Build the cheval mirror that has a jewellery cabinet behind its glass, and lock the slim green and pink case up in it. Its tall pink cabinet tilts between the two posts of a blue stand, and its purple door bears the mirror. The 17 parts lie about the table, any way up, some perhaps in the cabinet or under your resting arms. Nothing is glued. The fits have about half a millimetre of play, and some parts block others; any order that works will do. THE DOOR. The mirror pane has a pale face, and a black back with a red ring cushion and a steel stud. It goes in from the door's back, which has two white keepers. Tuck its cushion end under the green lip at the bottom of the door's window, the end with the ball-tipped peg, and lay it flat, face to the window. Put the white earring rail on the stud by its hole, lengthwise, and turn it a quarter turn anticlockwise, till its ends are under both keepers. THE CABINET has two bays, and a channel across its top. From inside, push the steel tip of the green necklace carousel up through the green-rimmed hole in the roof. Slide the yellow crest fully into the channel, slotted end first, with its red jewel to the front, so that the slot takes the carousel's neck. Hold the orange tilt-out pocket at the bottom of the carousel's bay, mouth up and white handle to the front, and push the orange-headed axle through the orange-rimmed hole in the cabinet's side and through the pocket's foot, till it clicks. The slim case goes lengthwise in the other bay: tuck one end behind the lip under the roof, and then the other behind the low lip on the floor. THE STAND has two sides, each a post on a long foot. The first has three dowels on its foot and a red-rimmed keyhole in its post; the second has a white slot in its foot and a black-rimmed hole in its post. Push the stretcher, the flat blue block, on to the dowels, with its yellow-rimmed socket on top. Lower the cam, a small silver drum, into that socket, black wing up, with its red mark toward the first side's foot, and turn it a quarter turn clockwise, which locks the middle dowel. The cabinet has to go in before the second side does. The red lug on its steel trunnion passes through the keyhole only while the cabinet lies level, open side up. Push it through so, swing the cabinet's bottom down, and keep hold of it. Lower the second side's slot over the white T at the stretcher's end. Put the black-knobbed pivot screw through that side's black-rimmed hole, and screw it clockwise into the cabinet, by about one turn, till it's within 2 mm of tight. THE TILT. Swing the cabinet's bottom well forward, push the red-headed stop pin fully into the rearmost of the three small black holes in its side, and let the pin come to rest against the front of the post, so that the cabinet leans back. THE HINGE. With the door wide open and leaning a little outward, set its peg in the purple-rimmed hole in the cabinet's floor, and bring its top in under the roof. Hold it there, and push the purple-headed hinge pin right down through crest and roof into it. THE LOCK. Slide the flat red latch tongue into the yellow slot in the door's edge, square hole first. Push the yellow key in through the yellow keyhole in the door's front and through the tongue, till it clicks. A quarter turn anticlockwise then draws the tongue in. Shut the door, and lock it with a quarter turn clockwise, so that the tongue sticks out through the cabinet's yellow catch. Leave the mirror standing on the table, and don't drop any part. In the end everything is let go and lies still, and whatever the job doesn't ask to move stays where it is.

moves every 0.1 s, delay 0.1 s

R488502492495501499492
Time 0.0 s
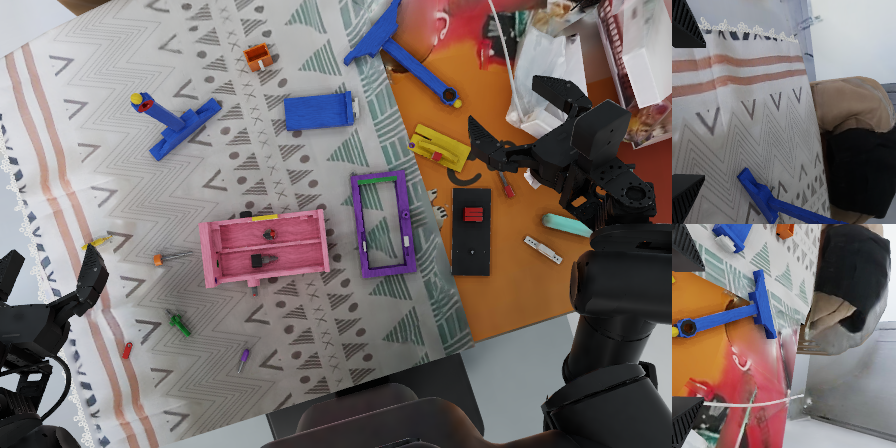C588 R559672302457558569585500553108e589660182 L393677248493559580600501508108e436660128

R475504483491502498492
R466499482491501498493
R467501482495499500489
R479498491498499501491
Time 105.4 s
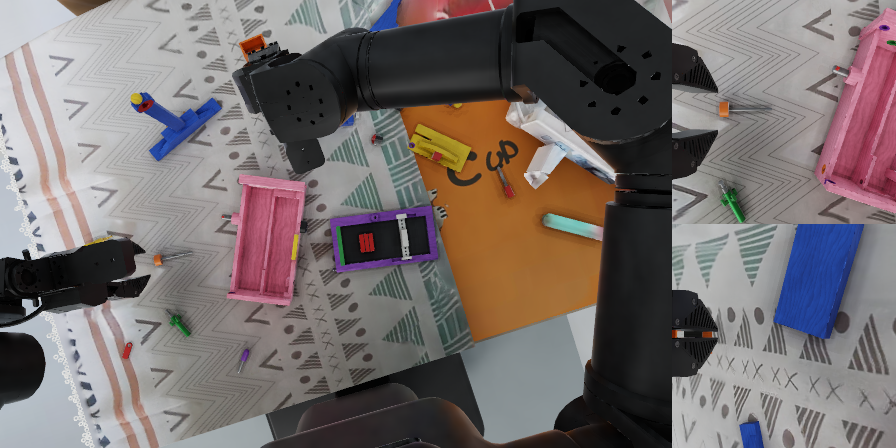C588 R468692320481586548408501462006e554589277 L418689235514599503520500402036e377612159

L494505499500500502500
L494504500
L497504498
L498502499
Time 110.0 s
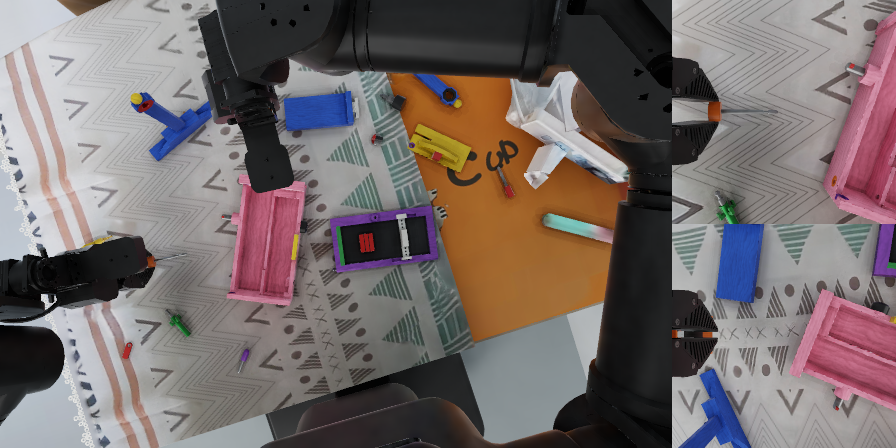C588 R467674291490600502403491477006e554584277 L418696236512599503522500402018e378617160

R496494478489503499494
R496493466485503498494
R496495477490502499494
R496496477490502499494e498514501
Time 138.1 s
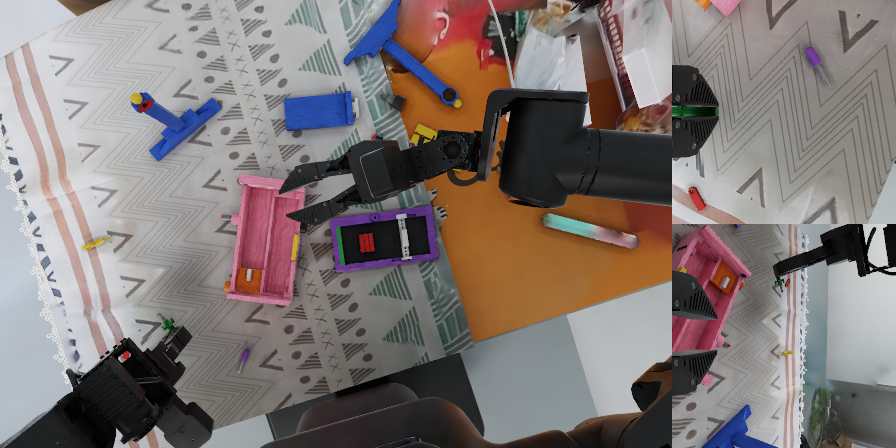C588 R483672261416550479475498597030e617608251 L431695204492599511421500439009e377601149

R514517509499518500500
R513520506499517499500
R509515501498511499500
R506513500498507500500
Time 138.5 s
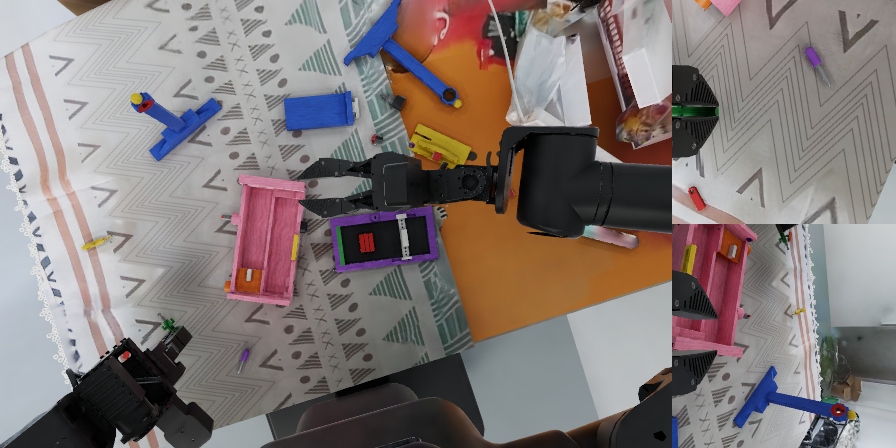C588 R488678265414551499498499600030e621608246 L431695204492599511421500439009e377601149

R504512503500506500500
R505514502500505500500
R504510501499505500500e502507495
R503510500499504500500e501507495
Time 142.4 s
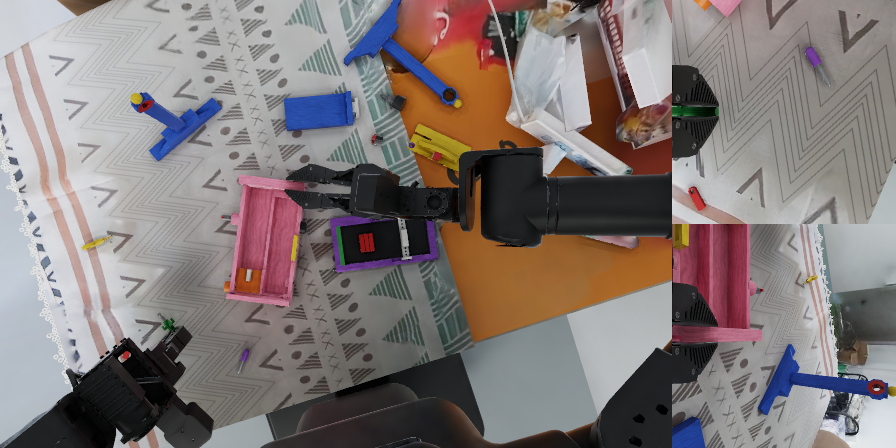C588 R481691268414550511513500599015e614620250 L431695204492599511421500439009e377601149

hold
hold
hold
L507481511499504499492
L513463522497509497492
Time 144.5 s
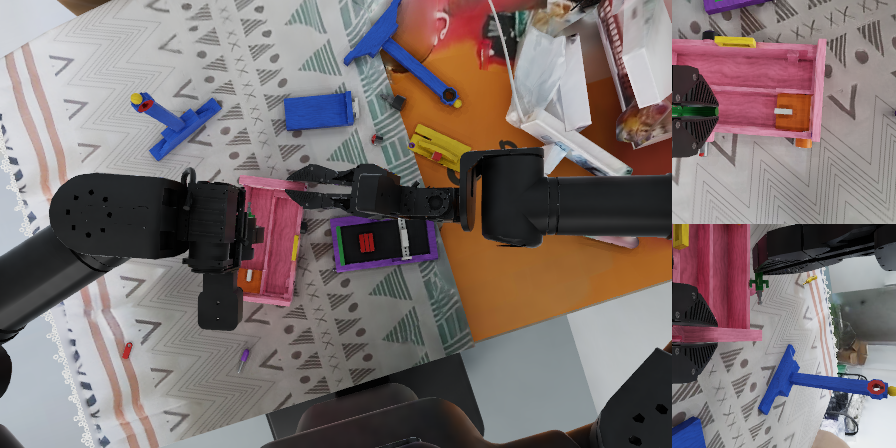C588 R481691268414550511513500599015e614620249 L466688251503600501400502509009e397621214

L502518507500503502492
L503515505500503501492
L502513502
L501512500
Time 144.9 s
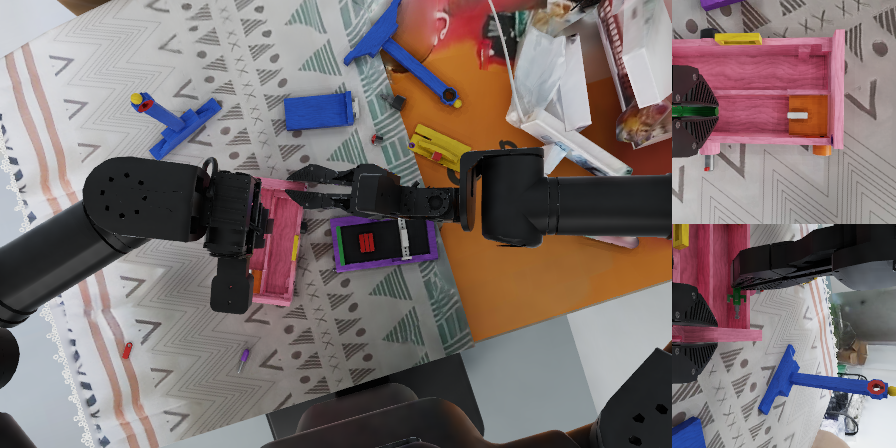C588 R481691268414550511513500599015e614620249 L466694254500600502401500513009e400619218

L501510499e500496502
L501509499e500495502
L499507501
L499507500
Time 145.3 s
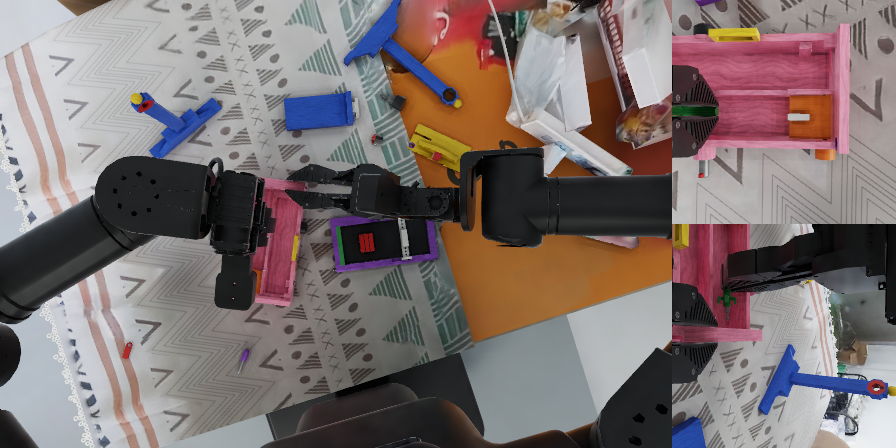C588 R481691268414550511513500599015e614620249 L466697254500600501401500513009e400619219

L500508499
L501507498
L501504498
hold
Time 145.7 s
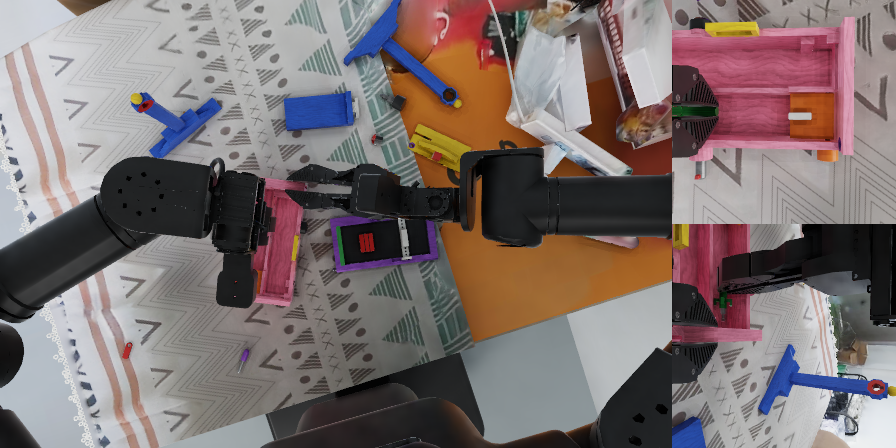C588 R481691268414550511513500599015e614620249 L466699254500600501401500513009e401620219

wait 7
L500499502
L500499505
L500498506
L500498507499500501492
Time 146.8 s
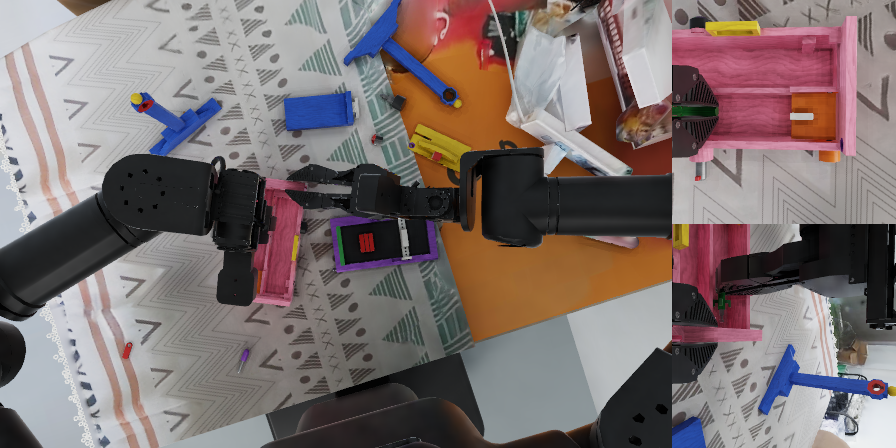C588 R481691268414550511513500599015e614620249 L466699255500600501401500513009e402620220

L501498504
L499498502
L499499501
hold
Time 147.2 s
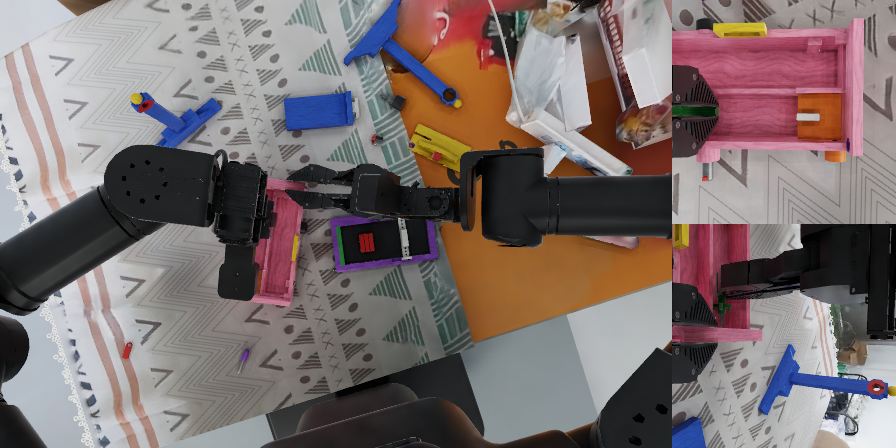C588 R481691268414550511513500599015e614620249 L466699256500600500401500513009e403619221

hold
hold
hold
hold
L499499501
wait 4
L500500502
L500500504
L501500506501500500492
L502500506
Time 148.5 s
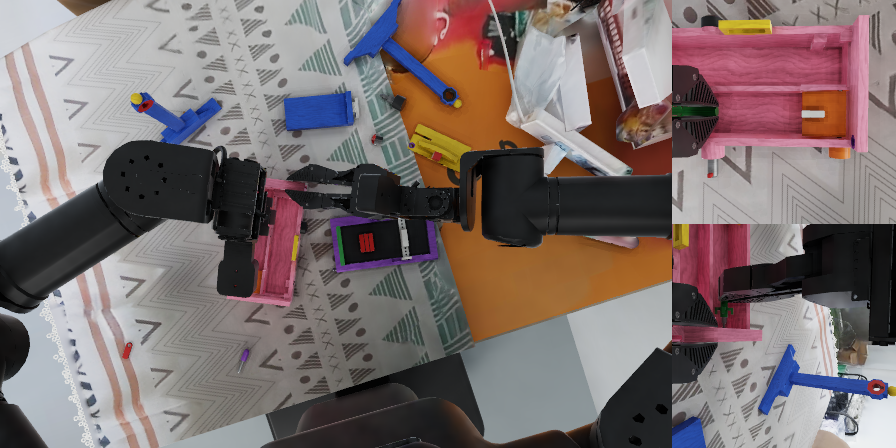C588 R481691268414550511513500599015e614620249 L466699257499600500401499514009e403619222

L501500504
L500500502
hold
hold
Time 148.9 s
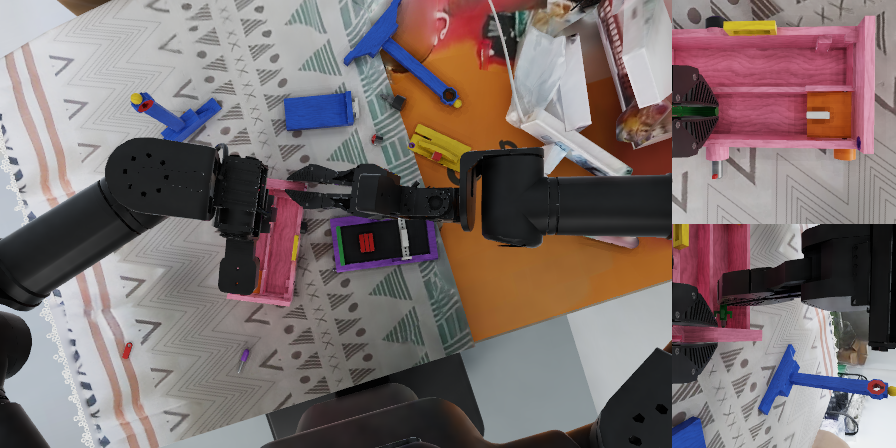C588 R481691268414550511513500599015e614620249 L467699258499600500401499513009e404619222

L501500504
L501500506
L501500507501499500492
L501500506
L501499508
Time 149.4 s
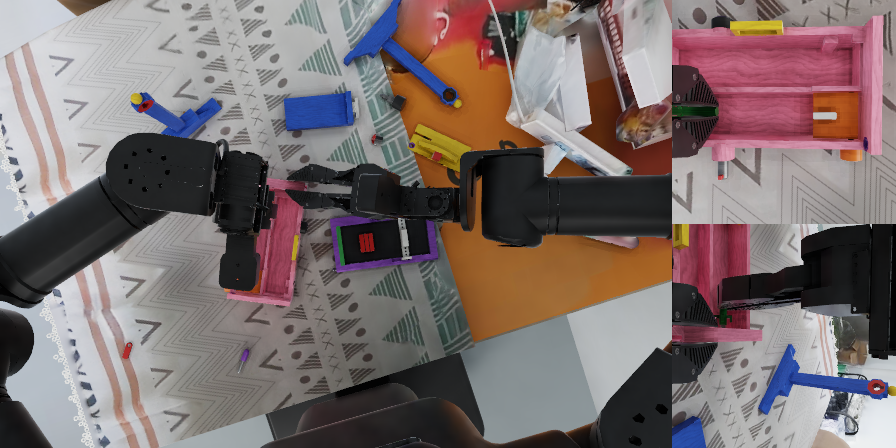C588 R481691268414550511513500599015e614620249 L467699260499600501401499513009e405619223

L501499507
L500500504
L500500503
L500500502
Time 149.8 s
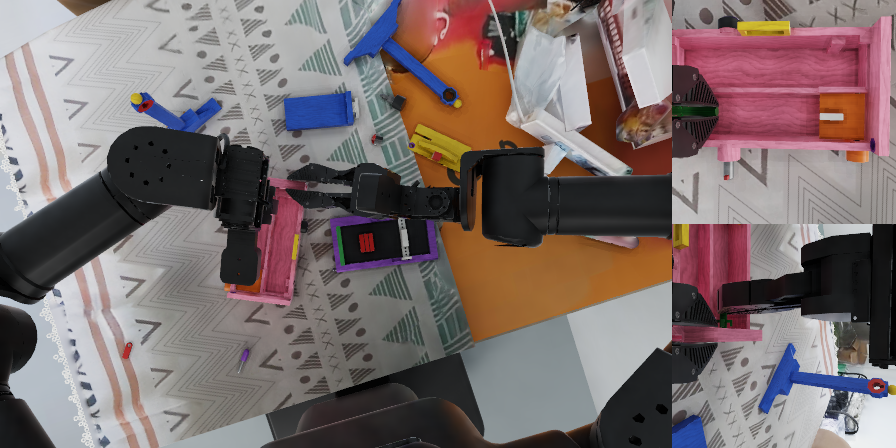C588 R481691269414550512513500599015e614619249 L467699261499600501401499513009e405619224

L500500502
L500500502
L500500502
L500500502
L500500502
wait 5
L500500501
L500500500
L500500500501500500514
L500500500500500500509
L500499500500500500506
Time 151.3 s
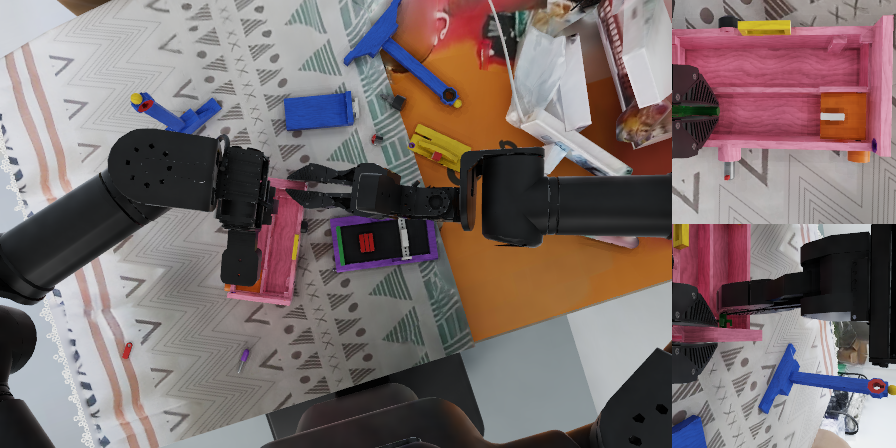C588 R481691268414550511512500599015e614620249 L467699261499600502401499513016e405619223

R500500502
R500500502
R500500502
R500500502 L500491499
R500500502 L500482499
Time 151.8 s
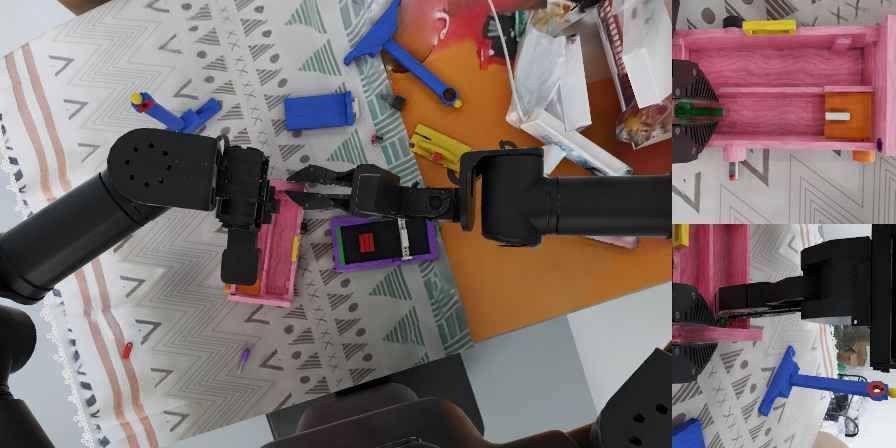C588 R481691268414550511512500599015e614620249 L467698261499600501401499513016e405617224

R500500502 L500470500
R501500502 L500464500
R501500502 L501476502
L501493501
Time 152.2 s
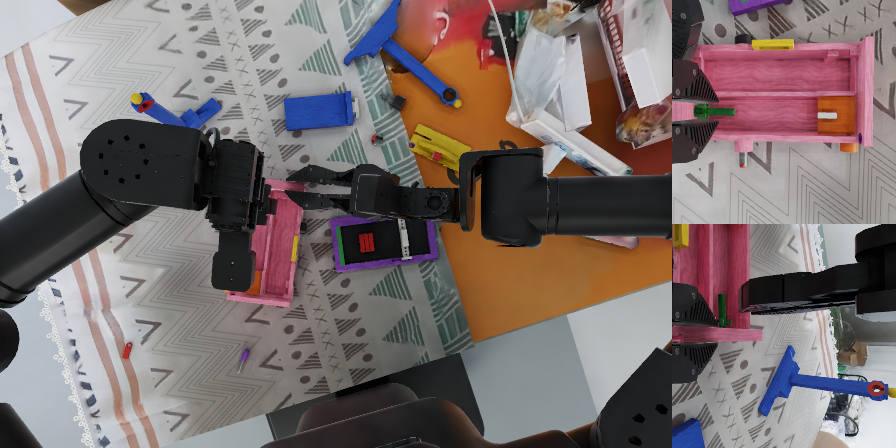C588 R481691268414550511513500599015e614620249 L467686262499600502401499513016e403614224

hold
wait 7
R500500501500500500516
R500500500500500500516
R500500500500500500514
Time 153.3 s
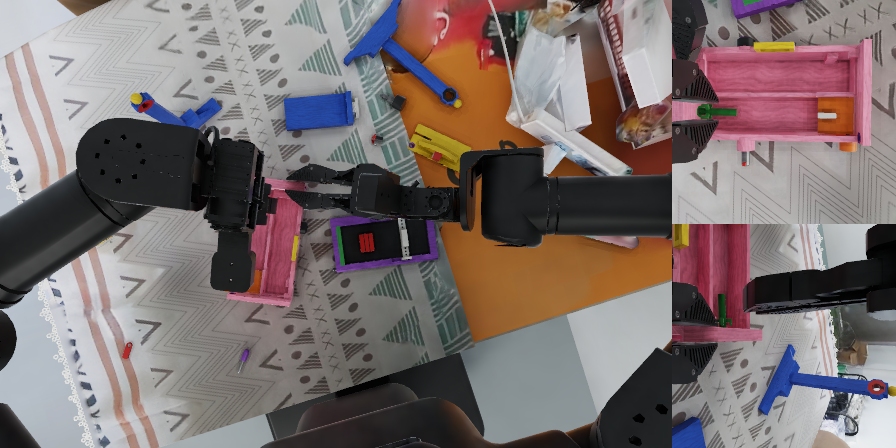C588 R481691269414550511513500599024e614620249 L467686261499600502401499513016e403613224

R499499499500500500506
R499499499
hold
hold
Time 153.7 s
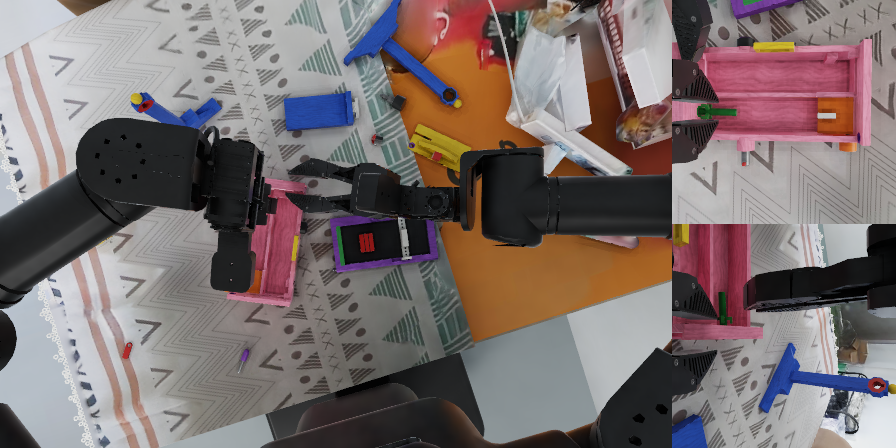C588 R481691269414550512513500599030e615618248 L467686261499600502401499513016e403613224

hold
R510494497
R521487496
R530487499502496497500
R534489501503491495500
R523493504503494496500
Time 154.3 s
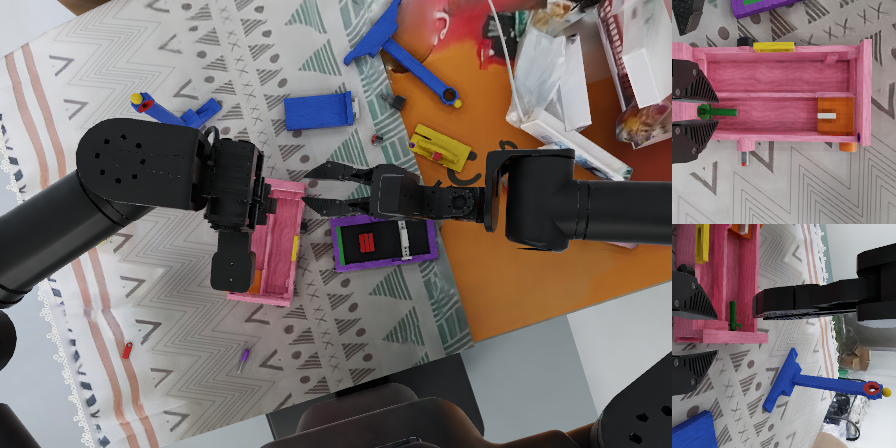C588 R492687267415553506506499600030e620612245 L467686261499600502401499513016e403613224

R519497508504493495500
R521500504504487492500
R526501512506486490500
R525501513507486491500
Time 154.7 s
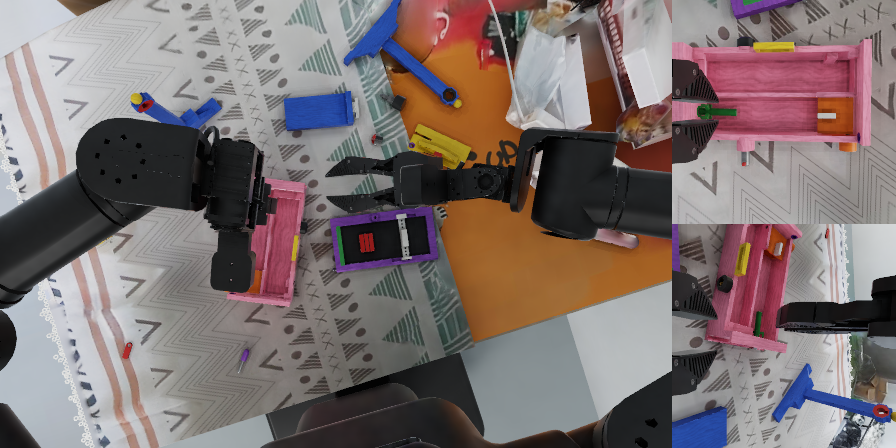C588 R501687268421562495489494599030e624606242 L467686261499600502401499513016e403613224

R524501512507486491500
R525501511506486491500
R525500512506486491500
R525501512506486491500
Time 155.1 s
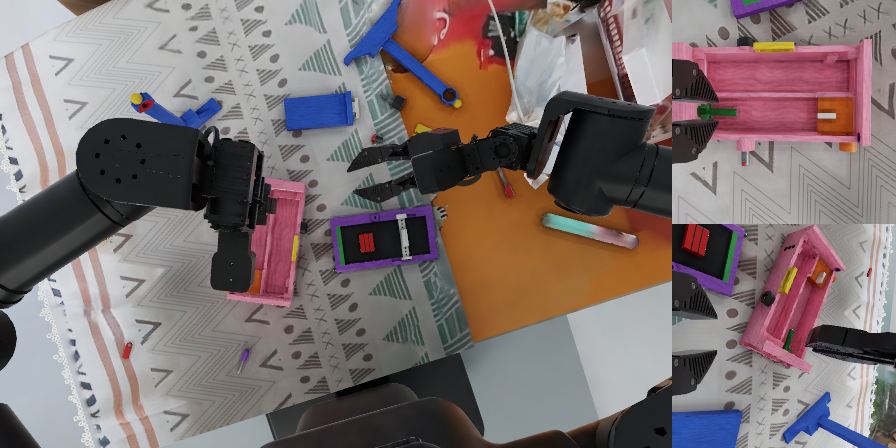C588 R511687271433572485466489593030e625603242 L467686261499600502401499513016e403613224

R524501511506485491500
R524501511506485491500
R522501510506486491500
R522501510505486491500
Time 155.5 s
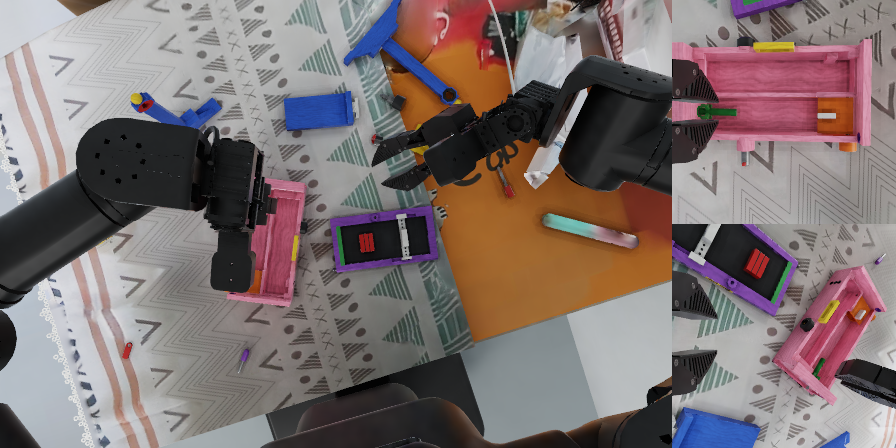C588 R522688275448582478445488583030e624602243 L467686261499600502401499513016e403613224

R522500509505485491500
R522501510506485491500
R522501509506485491500
R523501509505485491500
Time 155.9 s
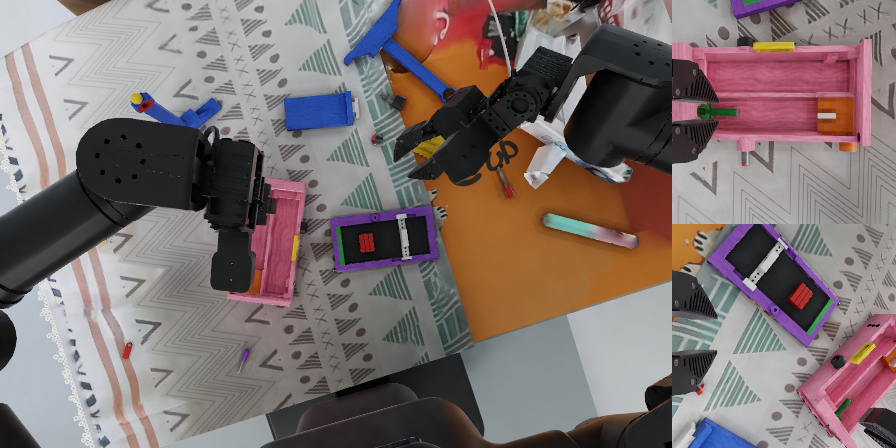C588 R532689278465590474427491568030e623603245 L467686261499600502401499513016e403613224

R513500506503491495500e497506502
R510500506503493496500e498506502
R514503503502490495500
R514502504503491495500
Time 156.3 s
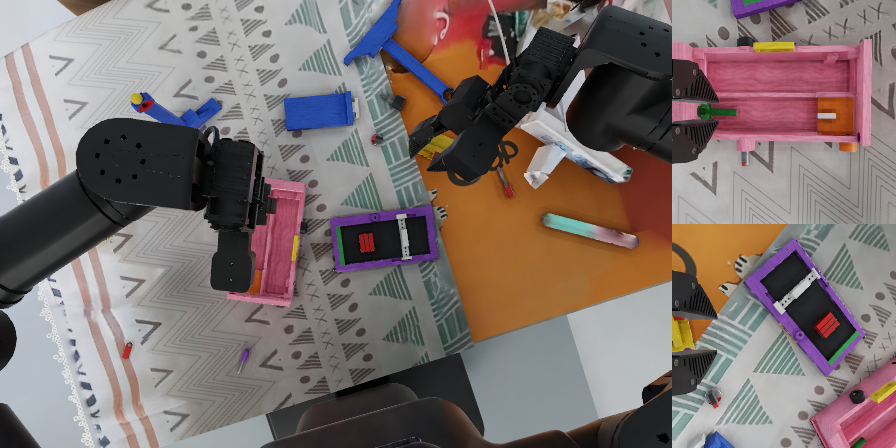C588 R538689280477594474417495556030e622604246 L467686261499600502401499513016e403613224

R507501504502495497500
R506501503501495497500
R507501503502495497500
R507501503502495497500
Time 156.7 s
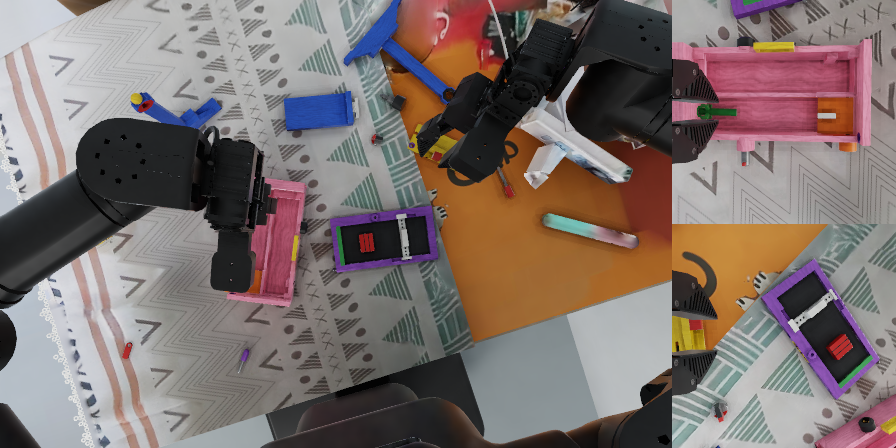C588 R542690281483595475413497550030e621604247 L467686261499600502401499513016e403613224

R507501502501496497500
R506501502501496498500
R506501502502495498500
R506501502502496497500
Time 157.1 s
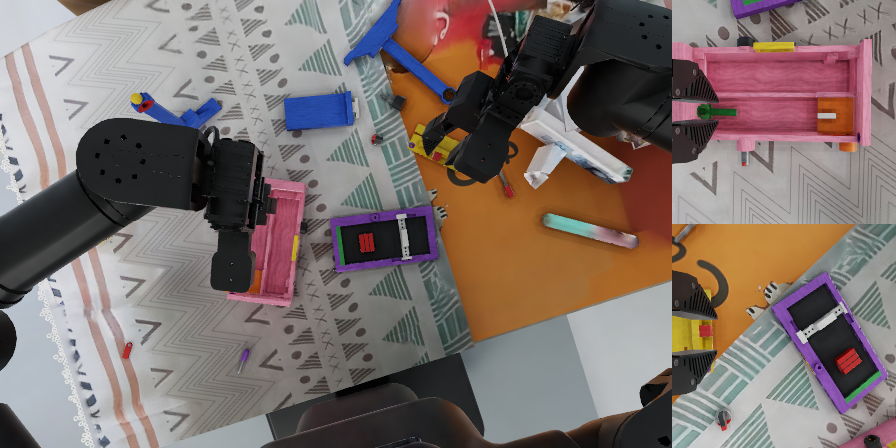C588 R545690282488596476410499544030e620604248 L467686261499600502401499513016e403613224

R503501501
hold
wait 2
R499514496
R497528492500499500500
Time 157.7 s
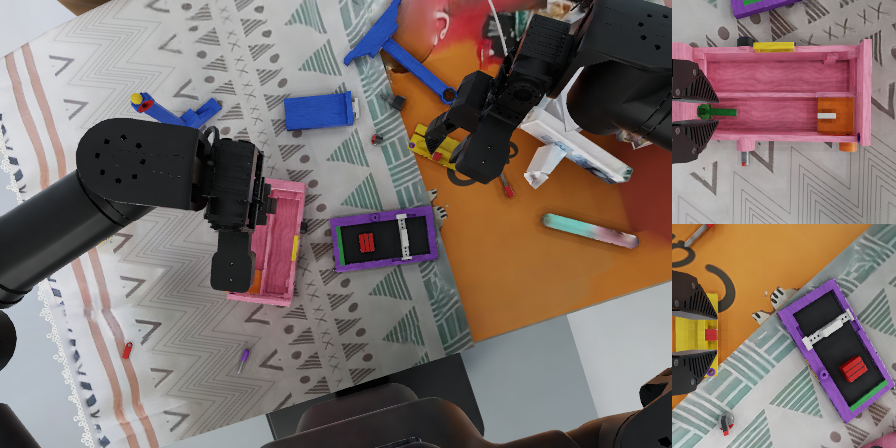C588 R545691283489597478410500543030e620605248 L467686261499600502401499513016e403613224

R498530490
R499524491
R499519494
R499516495
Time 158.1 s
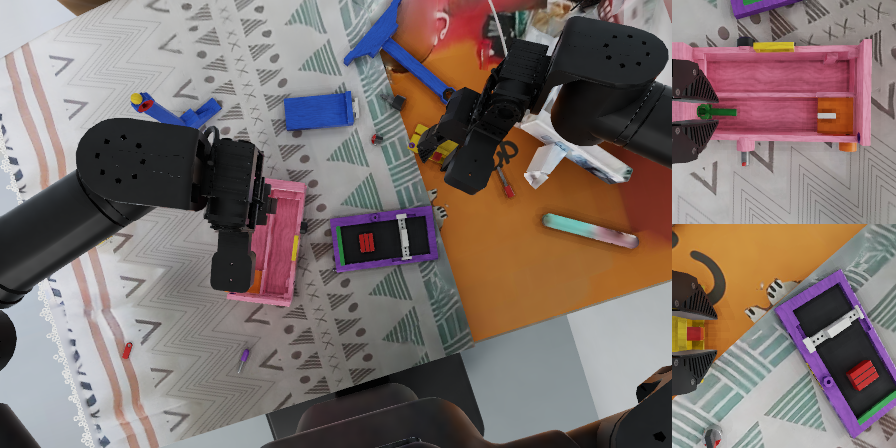C588 R544701280490597477409500542030e619607249 L467686261499600502401499513016e403613224

R500510497
R500504498
R500501500500500500469
R500501500500500500469
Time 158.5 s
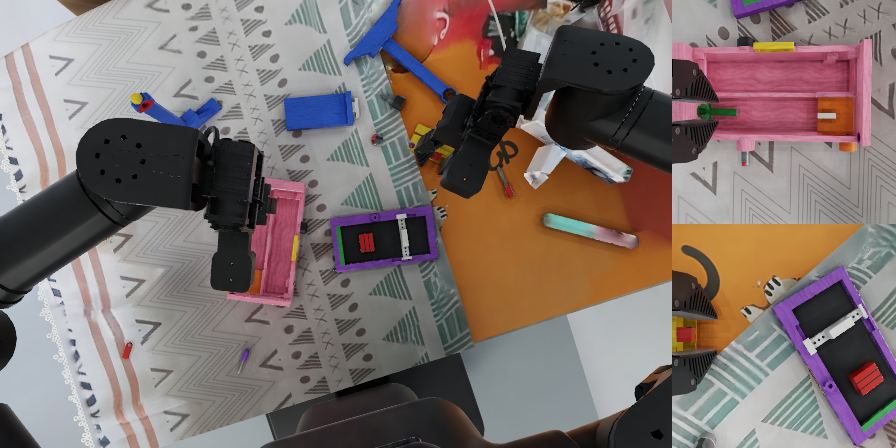C588 R544703279490597477409500542021e618608249 L467686261499600502401499513016e403613224

R500501500500500501479
R500501499500500500487
R501502499500500500486
R501502499500500500486
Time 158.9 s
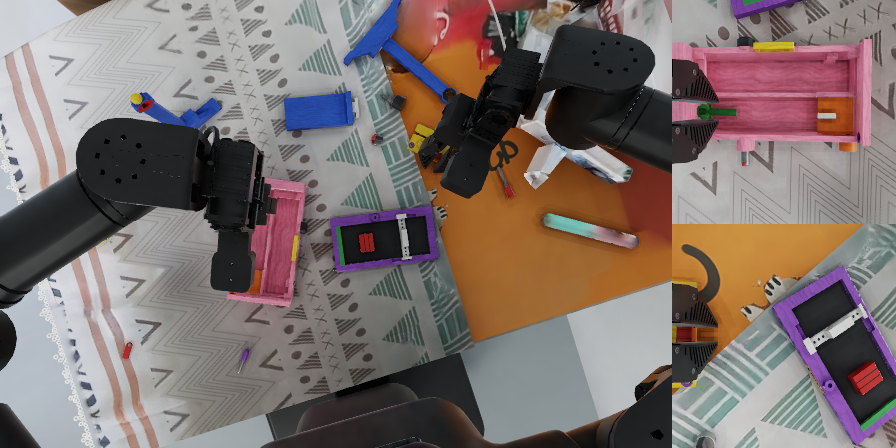C588 R544703279489597477409500542014e619608249 L467686261499600502401499513016e403613224

R501493499
R501484499
R500478501
R500477502
R500486502
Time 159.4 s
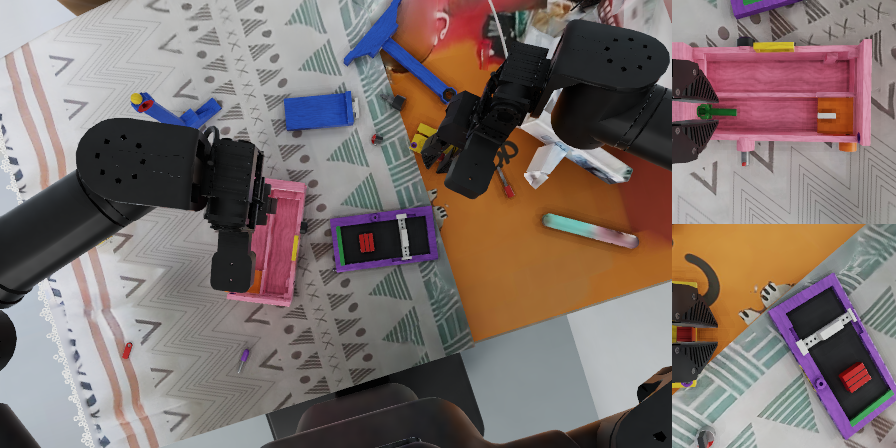C588 R544696278490597476409500541014e620606248 L467686261499600502401499513016e403613224

R500495502
hold
hold
R503499499500493500490
R506499497500485500490
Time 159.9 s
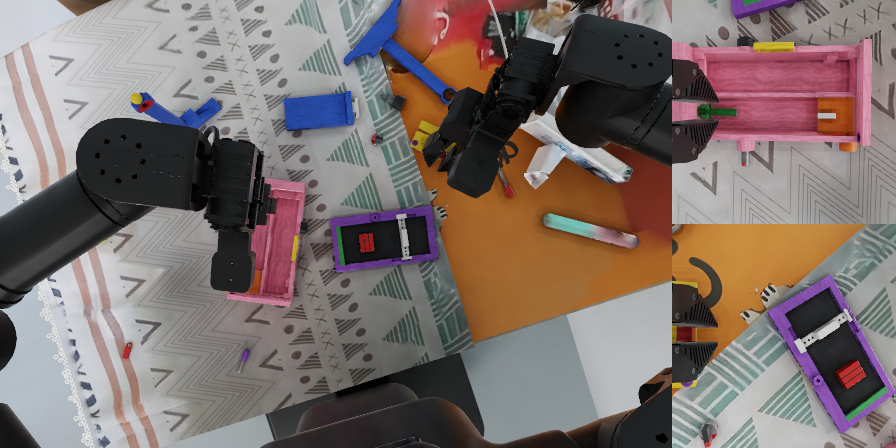C588 R545695278490597476407500538014e620606249 L467686261499600502401499513016e403613224

R506500498500482500490
R505501498500482500490
R505501498500482500490
R506501497500482500490
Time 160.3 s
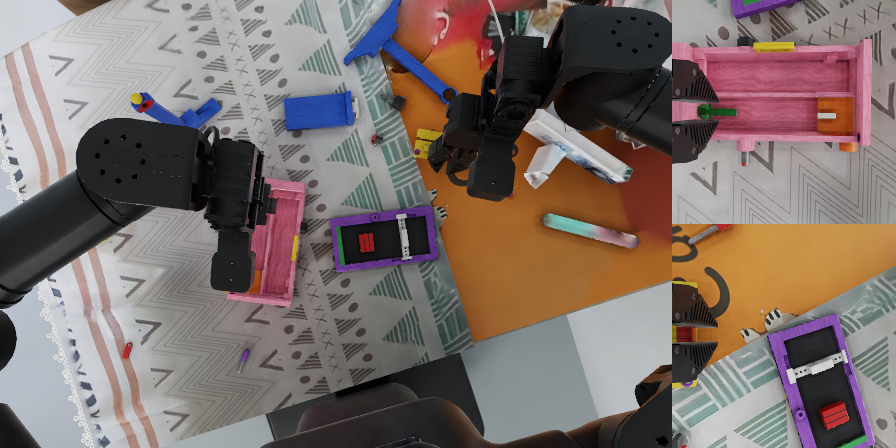C588 R547694277497597474401500512014e617607251 L467686261499600502401499513016e403613224

R506501498501482500490
R506502498501482500490
R506503497500482500490
R506505497500483500490
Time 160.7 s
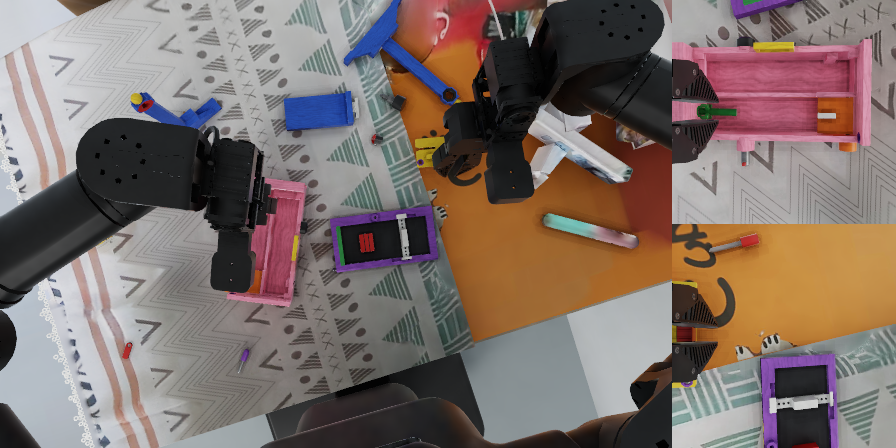C588 R550695275504597475401500485014e614609254 L467686261499600502401499513016e403613224

R504514498500486500490
R503522498500489500490
R502521497499495500490
R501516497
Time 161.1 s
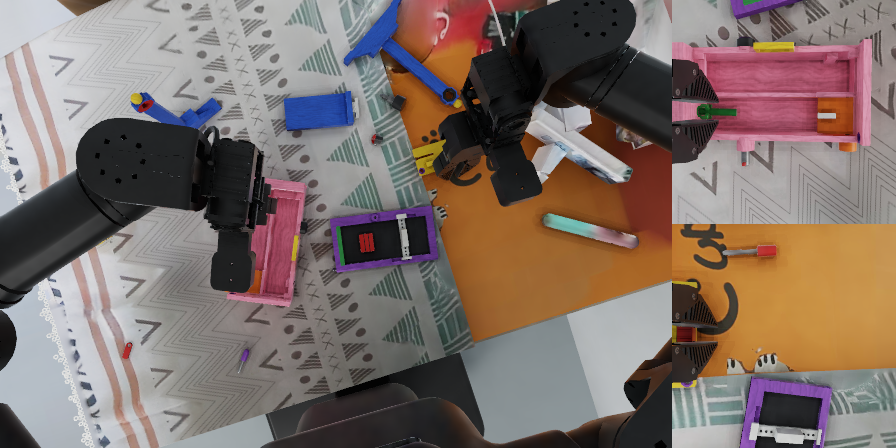C588 R551701275507597476404500470014e610611257 L467686261499600502401499513016e403613224

R500508499500500500514
R500503498500499500512
R500501499500499500510
hold
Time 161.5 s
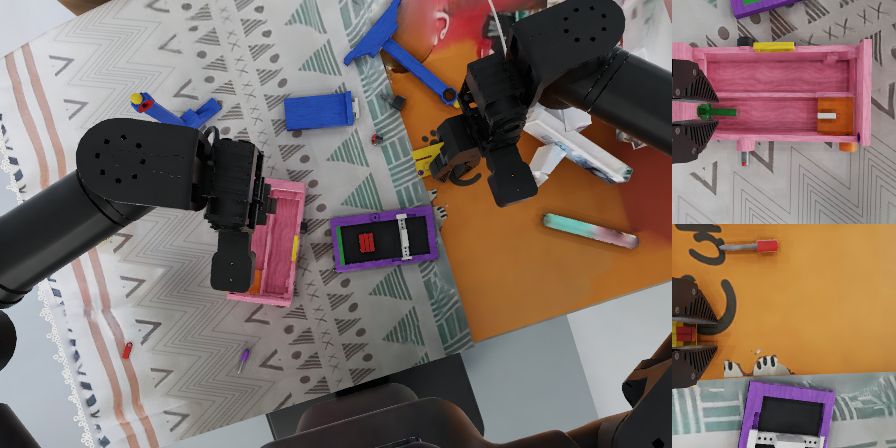C588 R551703275507597477405500470024e610612257 L467686261499600502401499513016e403613224

hold
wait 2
R499492502
R499483504
R497472507
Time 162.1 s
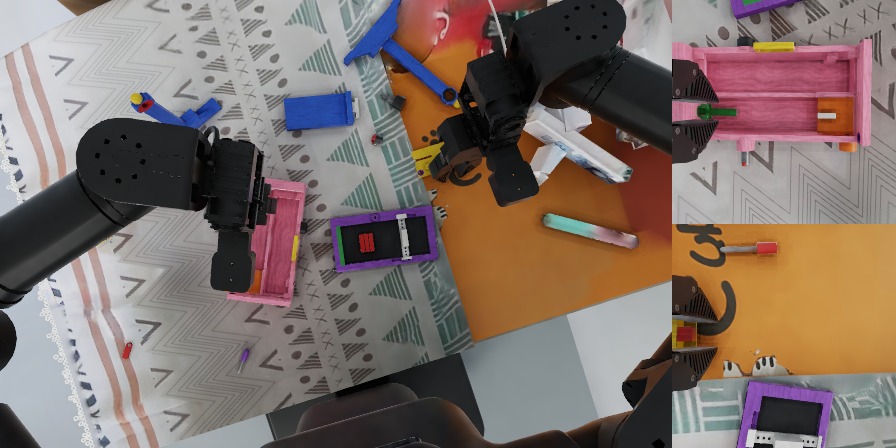C588 R551700275507597476405500470025e610611257 L467686261499600502401499513016e403613224

R498465509
R498477507
R499492504
hold
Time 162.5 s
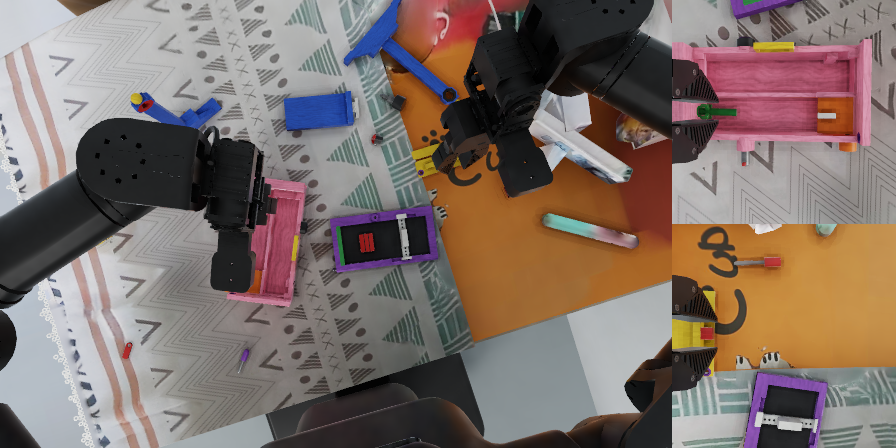C588 R550691277507597477405500470025e611608256 L467686261499600502401499513016e403613224

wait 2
R502500498507501502500
R502501496515501505500
R503500493518500506500
R503500492519499506500
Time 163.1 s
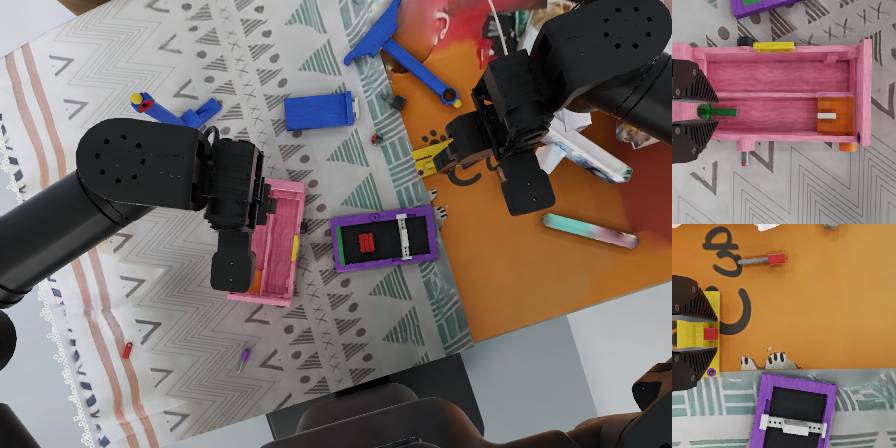C588 R551692277501600494404500471025e618605250 L467686261499600502401499513016e403613224

R503500491518499505500
R504500490518500505500
R503500491518500506500
R504501488517500505500
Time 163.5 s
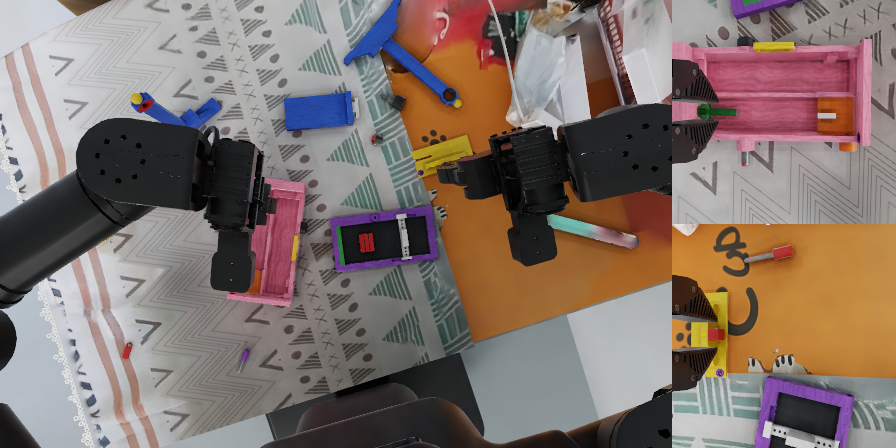C588 R551692276493597523404500470025e628597236 L467686261499600502401499513016e403613224

R504502488517500505500
R503502486516500506500
R504503485516500505500
R504504485516500505500
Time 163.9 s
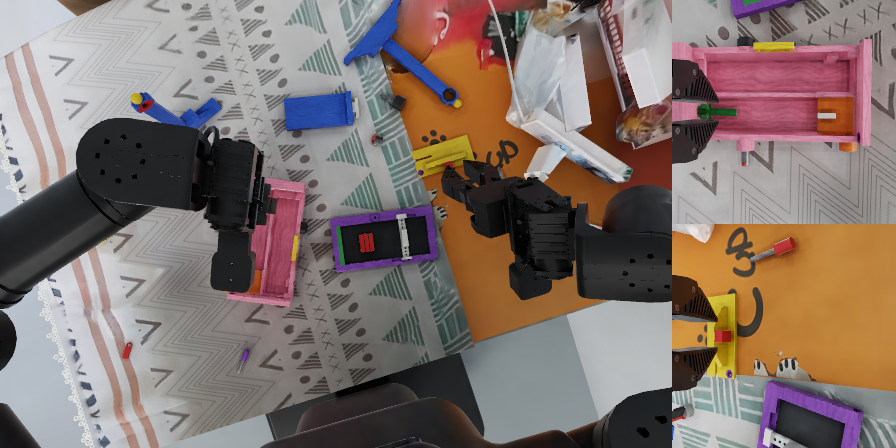C588 R552691275485585550404501470025e634590225 L467686261499600502401499513016e403613224

R503505483515500506500
R505506483515500505500
R504507484507500503500
R504509485506501503500
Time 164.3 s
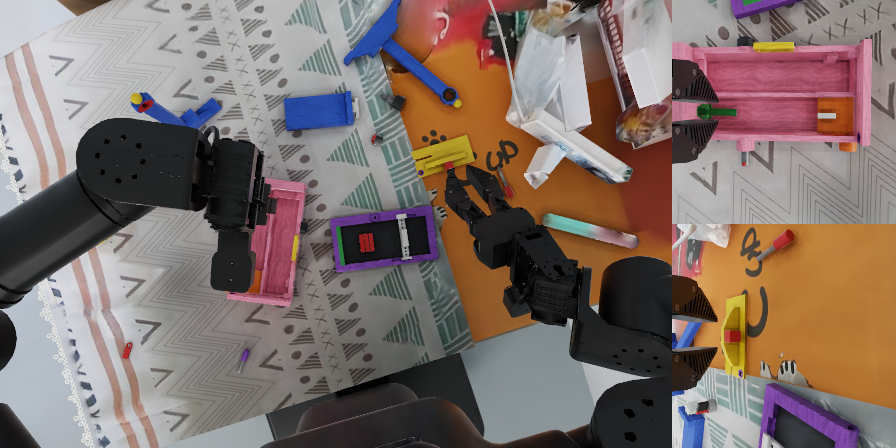C588 R553692270480572566405500470025e634590221 L467686261499600502401499513016e403613224

R501502494514500504500e497519514
R503508489508500502500
R503509487507500503505
R502503493514500505505
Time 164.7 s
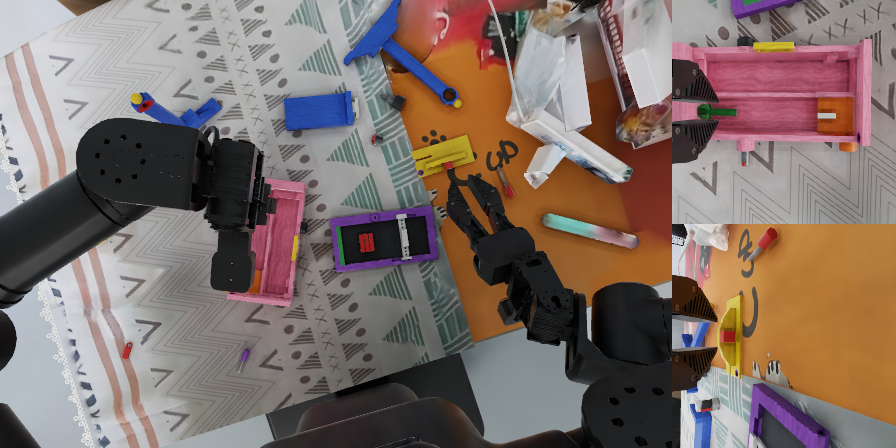C588 R553690270477557579404500471026e633596225 L467686261499600502401499513016e403613224

R502507490509499503500
R501508492
R500502498
hold
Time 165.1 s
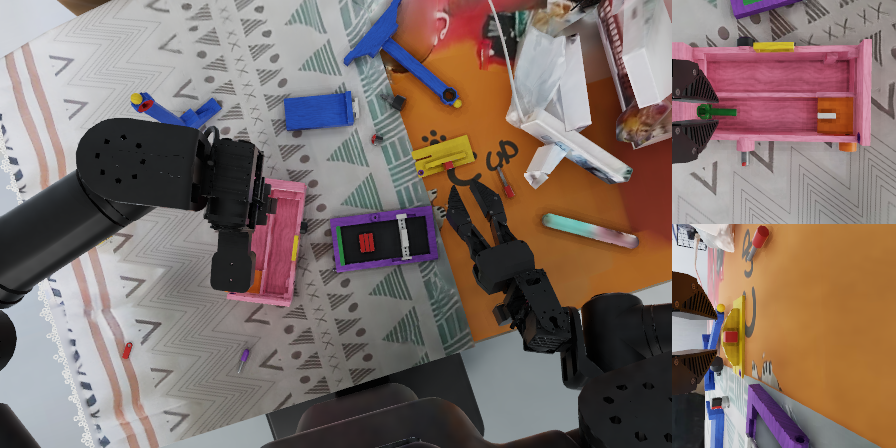C588 R554692268475550583404500471029e632603227 L467686261499600502401499513016e403613224

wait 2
R495507510
R491514521
R490512525
R492509522
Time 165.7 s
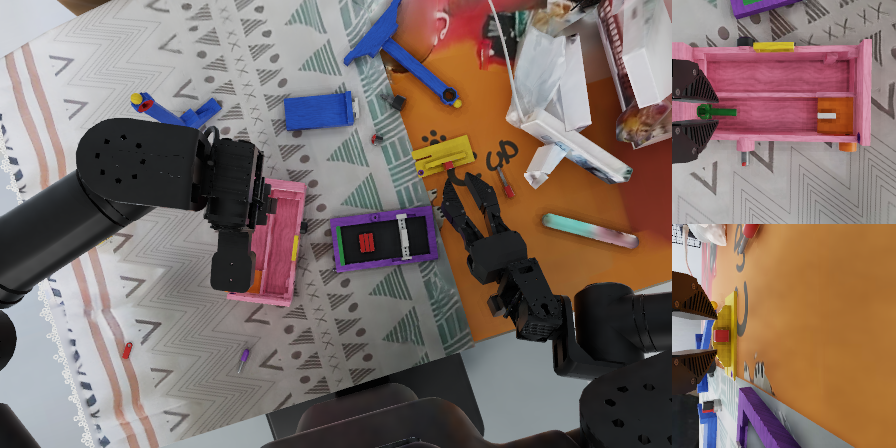C588 R552697273475550583404500471029e631606229 L467686261499600502401499513016e403613224

R495507517
R496506514
R497503508
R498500504
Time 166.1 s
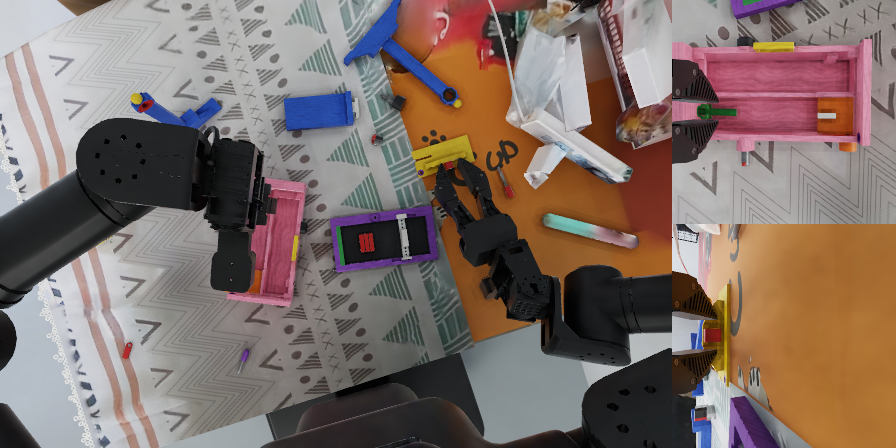C588 R550699278475550583404500471029e630608231 L467686261499600502401499513016e403613224

R499500501500501500470
R499500501500501500470
R499500501500500501479
R500500501500500500487
